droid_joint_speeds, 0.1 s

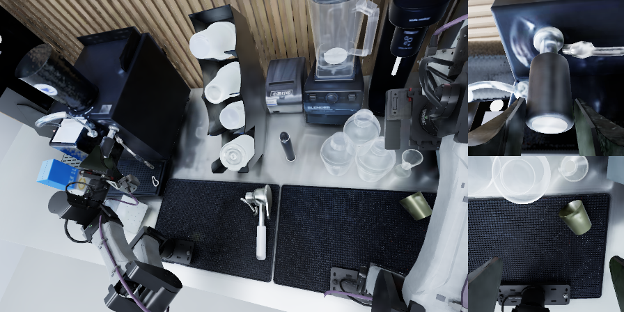R joints -11 84 108 -86 -5 -11, 270 -357 315, 48 -2 -88, 1 -100 2, 87. L joints 62 34 20 18 66 93, 233 446 289, 100 -7 3, 3 10 -99, 40. Camera 7 -201 810, 38 36 -85, 18 -93 -32

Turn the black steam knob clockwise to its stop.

[0.00, 0.00, 0.00, 0.00, 0.00, 0.00, 0.00, 0.03, 0.01, 0.01, 0.03, 0.07, 0.00, 0.28]
